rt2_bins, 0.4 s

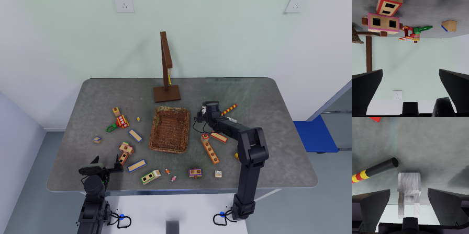R 524 -214 47, 71 2 -71, -4 100 -1, 61. L 242 301 122, 98 2 -22, -3 100 -3, 88. Camera -92 -8 955, 56 -2 -83, -3 -100 1

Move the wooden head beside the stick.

0 128 128 128 128 128 128 82 128 128 128 128 128 128 0
